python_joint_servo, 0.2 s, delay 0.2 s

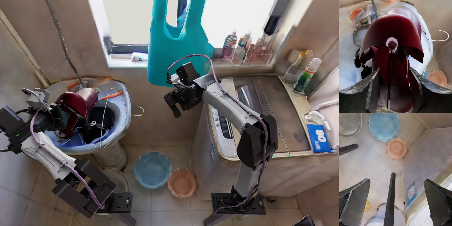R joints 32 104 96 -53 -4 -6, 354 -40 954, 37 30 -88, 63 -78 0, 87. L joints 56 67 58 -32 58 35, 271 435 1028, 93 -13 -35, -14 -99 2, 44. Camera -160 24 1664, 57 -1 -82, 1 -100 1
right.servo_j([0.561, 1.820, 1.680, -0.932, -0.064, -0.109])
right.gripper.move(0.087)
left.servo_j([0.980, 1.172, 1.016, -0.551, 1.006, 0.607])
left.gripper.move(0.044)

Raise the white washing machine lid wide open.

right.servo_j([0.484, 1.722, 1.610, -1.119, 0.023, -0.039])
left.gripper.move(0.000)
